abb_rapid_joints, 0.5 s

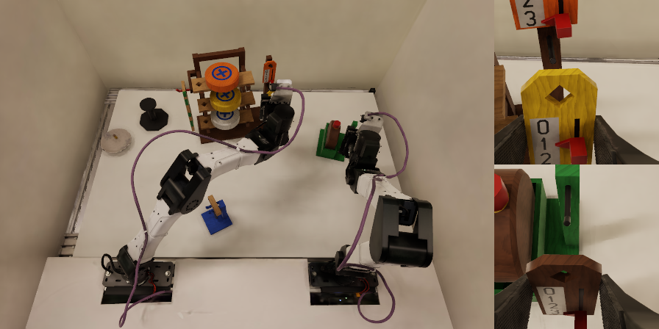R joints -7 82 36 24 7 3, 406 -374 142, 90 -23 -36, -25 -97 0, 40. L joints -50 138 114 18 -52 -3, 513 -99 221, 100 4 -5, 3 -100 -2, 40. Camera -166 -8 964, 50 -1 -86, 0 -100 1
T_ROB_R: MoveAbsJ [-6.7,81.7,36.4,24.0,7.4,2.9], vmax, fine, tool0;
T_ROB_R: g_MoveTo 39.9;
T_ROB_L: MoveAbsJ [-49.9,137.7,113.8,18.3,-52.1,-3.3], vmax, fine, tool0;
T_ROB_L: g_MoveTo 40.1;

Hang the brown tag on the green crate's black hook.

T_ROB_R: MoveAbsJ [-7.1,82.1,36.5,23.7,6.6,2.6], vmax, fine, tool0;
T_ROB_R: g_MoveTo 38.3;
T_ROB_L: g_MoveTo 38.2;
